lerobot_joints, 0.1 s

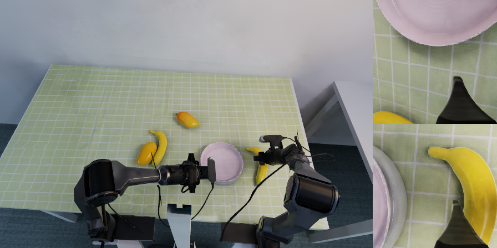R joints -16 88 -38 33 29 -49, 296 -328 49, 34 12 -93, 13 -99 -7, 44. L joints -71 102 -64 29 46 -2, 204 -24 77, 38 -11 -92, -93 -8 -37, 39. Camera -120 0 952, 53 2 -85, 6 -100 2
{"right_j1.pos": -16.0, "right_j2.pos": 88.5, "right_j3.pos": -38.0, "right_j4.pos": 33.4, "right_j5.pos": 28.8, "right_j6.pos": -49.4, "right_grip.pos": 44, "left_j1.pos": -70.9, "left_j2.pos": 101.7, "left_j3.pos": -64.0, "left_j4.pos": 29.4, "left_j5.pos": 45.7, "left_j6.pos": -2.0, "left_grip.pos": 39}

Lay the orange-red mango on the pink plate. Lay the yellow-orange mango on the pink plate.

{"right_j1.pos": -10.3, "right_j2.pos": 85.8, "right_j3.pos": -42.9, "right_j4.pos": 26.8, "right_j5.pos": 33.9, "right_j6.pos": -40.1, "right_grip.pos": 52, "left_j1.pos": -67.0, "left_j2.pos": 98.2, "left_j3.pos": -59.9, "left_j4.pos": 26.7, "left_j5.pos": 43.7, "left_j6.pos": -6.1, "left_grip.pos": 44}
